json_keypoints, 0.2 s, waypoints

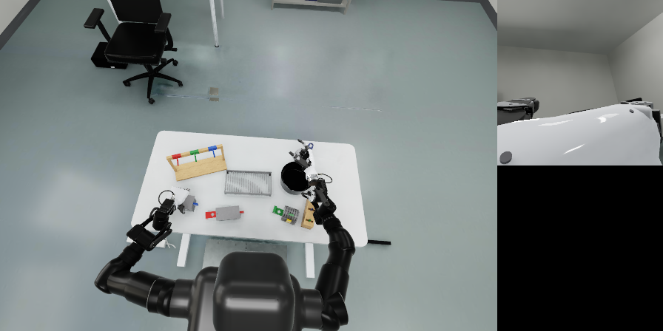R 636 -180 211, 46 67 58, 87 -45 -17, 82, tips -50 84 194, -51 196 179, -63 128 153, -84 130 144, -104 131 134. L 387 327 19, -2 -31 -95, 100 -7 0, 93, tips 38 94 193, 34 205 181, 56 130 159, 76 134 150, 96 137 141. Camera 67 10 1147, 43 2 -90, 7 -100 2
{"right": {"points": [581.1, -260.0, 141.2, 591.5, -156.5, 220.0, 681.1, -203.0, 202.6], "thumb": [-50.4, 84.3, 193.8], "index": [-50.9, 195.9, 179.0], "middle": [-63.5, 128.2, 152.5], "ring": [-83.9, 130.4, 144.1], "little": [-103.5, 130.9, 133.8]}, "left": {"points": [389.4, 364.2, 133.1, 443.5, 323.0, 19.2, 330.8, 331.3, 18.7], "thumb": [37.7, 93.9, 193.0], "index": [33.9, 205.5, 181.0], "middle": [55.6, 130.4, 158.9], "ring": [75.6, 134.4, 150.0], "little": [95.5, 137.3, 140.7]}}

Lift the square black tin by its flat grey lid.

{"right": {"points": [581.1, -260.0, 141.2, 592.4, -157.0, 219.9, 680.2, -202.5, 202.8]}, "left": {"points": [388.7, 365.0, 129.4, 443.1, 324.2, 15.6, 330.3, 331.6, 15.1]}}
